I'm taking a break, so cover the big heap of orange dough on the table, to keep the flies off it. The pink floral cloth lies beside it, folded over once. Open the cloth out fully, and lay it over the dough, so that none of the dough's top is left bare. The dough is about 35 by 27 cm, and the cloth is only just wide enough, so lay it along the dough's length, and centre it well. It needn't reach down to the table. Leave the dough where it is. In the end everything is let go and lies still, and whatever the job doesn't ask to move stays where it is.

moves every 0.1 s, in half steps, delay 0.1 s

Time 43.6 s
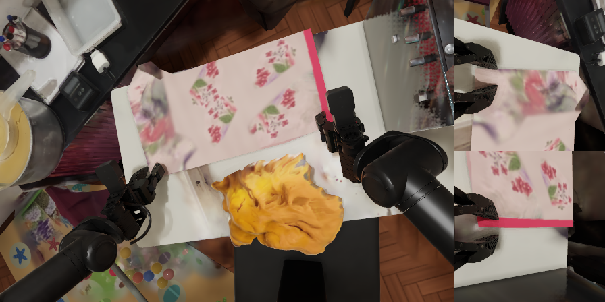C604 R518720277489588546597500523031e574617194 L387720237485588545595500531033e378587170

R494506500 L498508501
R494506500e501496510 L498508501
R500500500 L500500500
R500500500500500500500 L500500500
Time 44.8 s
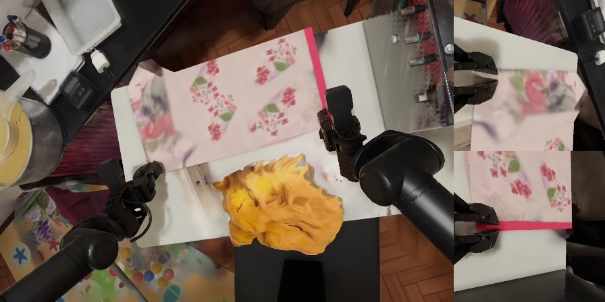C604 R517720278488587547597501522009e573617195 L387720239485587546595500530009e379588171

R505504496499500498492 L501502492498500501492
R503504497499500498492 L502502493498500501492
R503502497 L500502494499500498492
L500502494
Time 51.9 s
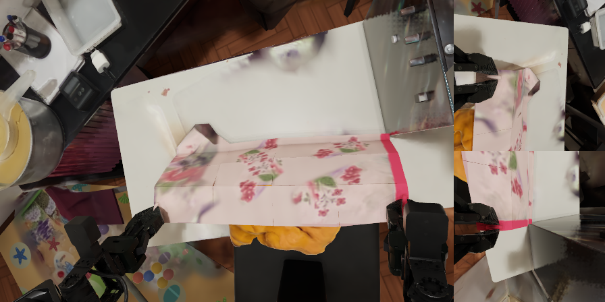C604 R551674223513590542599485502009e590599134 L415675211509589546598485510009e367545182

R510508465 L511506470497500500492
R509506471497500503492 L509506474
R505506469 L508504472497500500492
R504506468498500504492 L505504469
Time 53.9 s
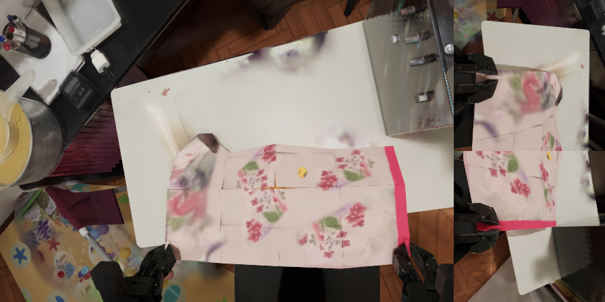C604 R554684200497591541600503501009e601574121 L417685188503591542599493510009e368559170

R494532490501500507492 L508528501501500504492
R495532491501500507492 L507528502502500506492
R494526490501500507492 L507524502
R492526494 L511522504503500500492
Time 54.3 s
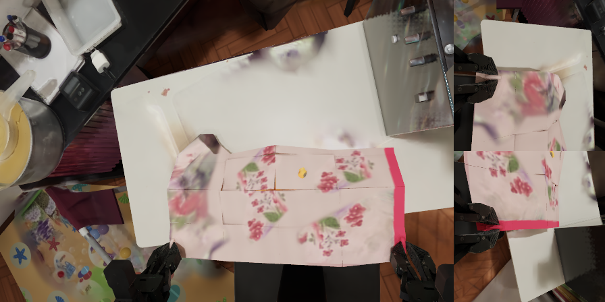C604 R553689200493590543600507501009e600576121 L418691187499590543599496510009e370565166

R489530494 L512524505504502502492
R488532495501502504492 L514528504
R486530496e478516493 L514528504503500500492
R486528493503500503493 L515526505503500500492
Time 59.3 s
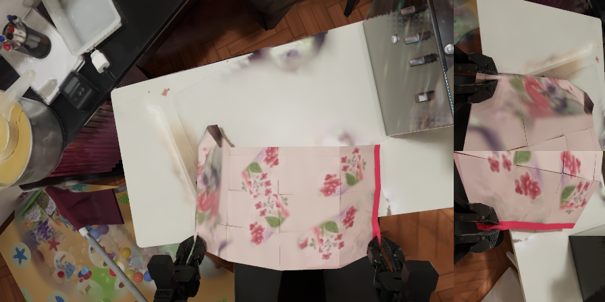C604 R546711196491588547600510501009e587588120 L427711187496588548600500509009e381585152

R495504497 L503502495
R495502497501500502493 L503504492
R495502497 L503502495
R496504495 L503502495
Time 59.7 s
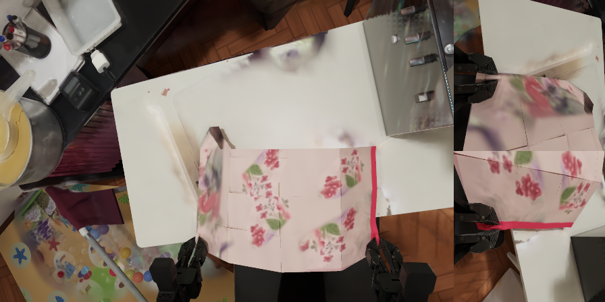C604 R545711195491588547599510501009e586588120 L428711185496587549600500509009e382586151

R495504494 L503504495
R496502498 L502502496
L500500497
hold
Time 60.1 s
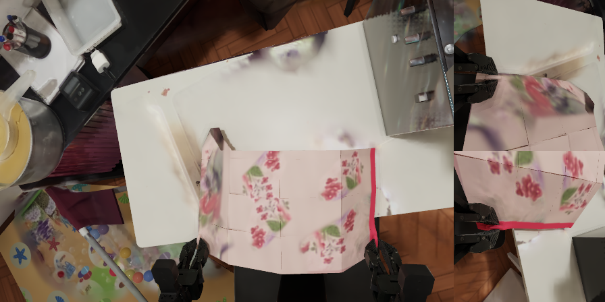C604 R544712194491588547599510501009e586588120 L428712185496587549600500509009e382587151

hold
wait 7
R500500500501500502521 L500500500500502500520
R500500500501500502521 L500500500500502500520
R502502499500500500518 L500500500500500500517
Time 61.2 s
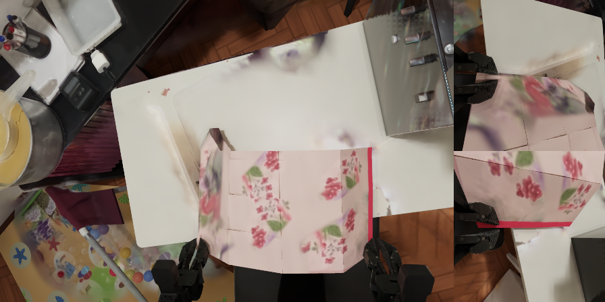C604 R544712194490587548599511501024e586588120 L428712185496587549600500509023e382587151

R502500499500500500508 L500500500500500500508
hold
hold
hold
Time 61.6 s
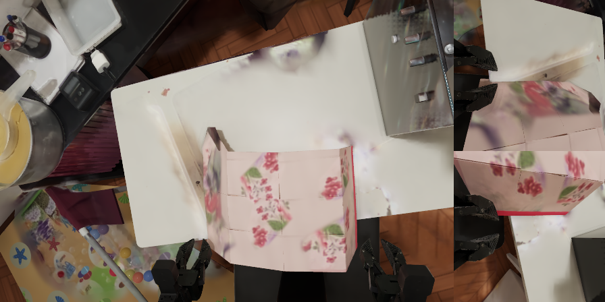C604 R544712194490587548599511501028e586588120 L428712185496587549600500509028e382586151

hold
R518464500500500500529 L483464499500500500529
R537426503500500500529 L463428497500500500529
R537414500495494504523 L466412498496504493522
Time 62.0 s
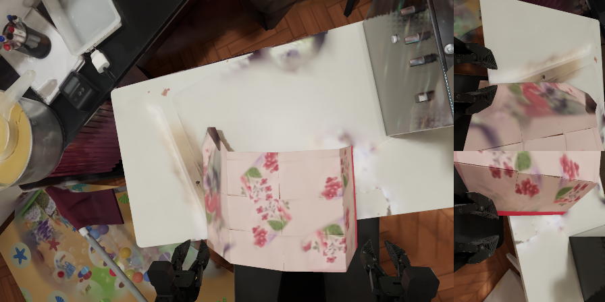C604 R547705195490587548599511500048e590583119 L424705185495587549600500509048e378580155

R523416493492490509509 L479412500493508485509
R515420493489488515500e558428505 L485414516492510478500
R511426488486486517500e557428514 L487416527490512474500
R512428492487486519500 L490418546490512474500
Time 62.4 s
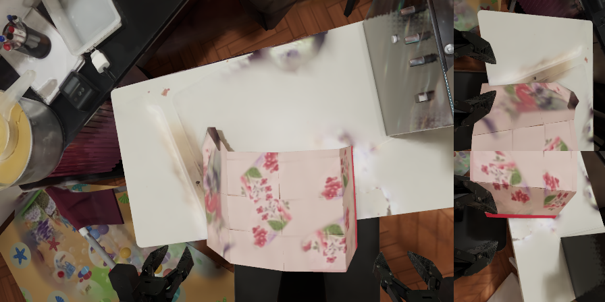C604 R550687194475588539597525506056e604568121 L420686189514589542599483502056e369558171

R511432491487484519500 L490422556489512475500
R509440486488484516500 L494424572492514475500
R508446485488484516500 L494428585494514478500
R505466488492490509500 L497454561497508487500
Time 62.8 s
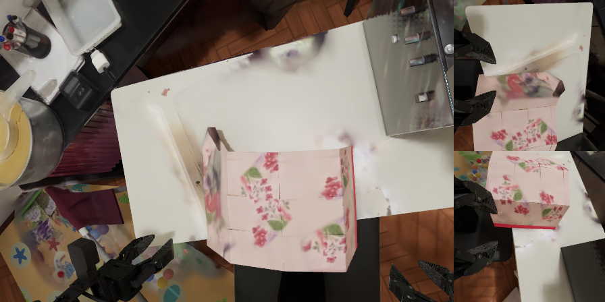C604 R550676192460587529592538512056e611558125 L418673200531589534595468497056e369541186

R508486493497494503500e504484502 L502476536500504494500e513470536
R499492493 L506488516500502494500e508488522
R502494499497498503500 L505490512499502496500
R500494497 L504492510499502496500
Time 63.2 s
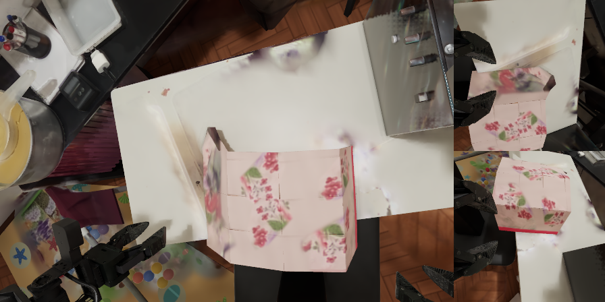C604 R551674191458587526591540514056e613554127 L418670205535587534593464495056e371533193

R502494499 L505492512
R500494497498498501500 L503492513500502497500
R499496498 L503492513
R499496498500498503500 L504492510497500497500
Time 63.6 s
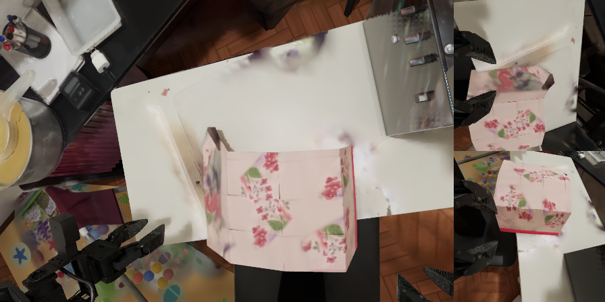C604 R551673191457586525590541515056e614553127 L418669207537587533593463494056e372531195

R499496498 L505492509
R502496499498500501500 L504494510500502497500
L505494509
R500496497498498501500 L501494510
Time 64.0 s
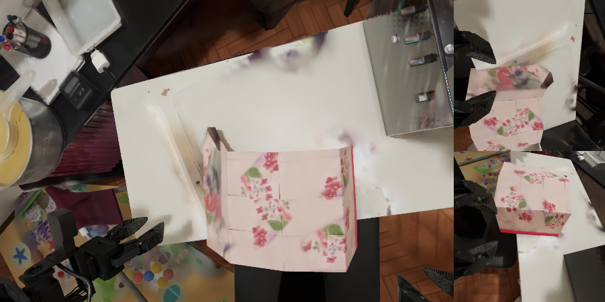C604 R551672190456586525590542515056e614553128 L418668209538587532592462494056e373530196

R499496498 L502494509500502497500
R499496498498498501500 L505494509
R499496498 L501496510
R500496497498498501500 L501494510
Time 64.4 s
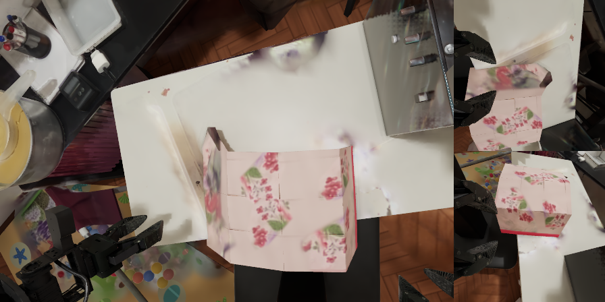C604 R551671190455586524589542515056e614552128 L418667210539586531592461493056e373529197

R500496497 L502494509500500497500
R499496498498498501500 L504494507
L502496506
L503498503
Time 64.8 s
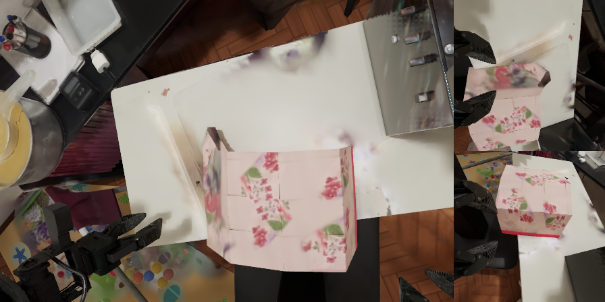C604 R551671190454586523589543516056e615552128 L418666211540586531591460494056e373528197

hold
hold
hold
hold
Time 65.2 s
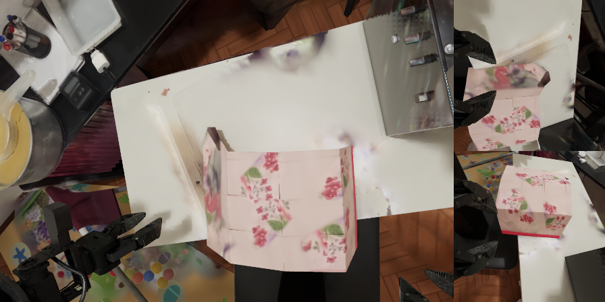C604 R551671190454586523589543516056e615552129 L418666211540586532591460493056e373528197

hold
hold
hold
hold
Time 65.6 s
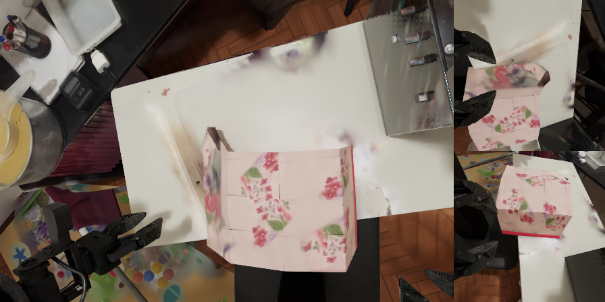C604 R551671190454586523589543516056e615552129 L418666211540586532591460493056e373528197

hold
hold
hold
hold
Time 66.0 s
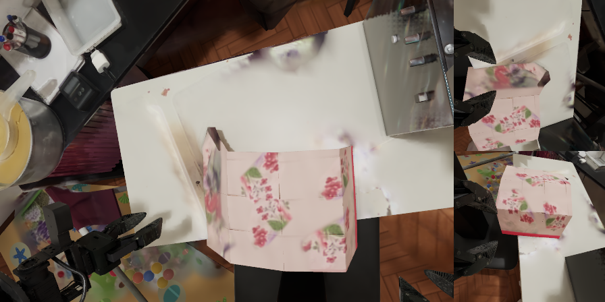C604 R551671190454586523589543516056e615552129 L418666211540586532591460493056e373528197

done
